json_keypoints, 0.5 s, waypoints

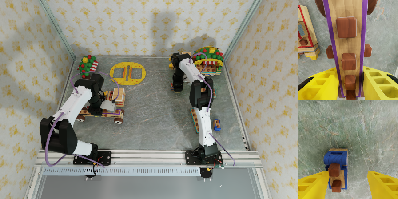R 446 -188 46, -8 -2 -100, -100 0 8, 58. L 228 266 130, -2 1 -100, -100 7 2, 31. Camera -165 3 954, 49 -1 -87, 0 -100 1
{"right": {"points": [454.8, -185.6, 165.8, 484.5, -188.0, 43.2, 406.9, -187.8, 49.1]}, "left": {"points": [229.7, 264.8, 249.8, 202.1, 267.7, 130.3, 253.2, 264.1, 129.4]}}

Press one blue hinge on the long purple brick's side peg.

{"right": {"points": [461.5, -181.9, 151.3, 498.9, -182.9, 30.9, 421.5, -182.4, 31.7]}, "left": {"points": [229.6, 264.8, 249.7, 217.5, 266.6, 129.9, 237.4, 265.2, 129.6]}}
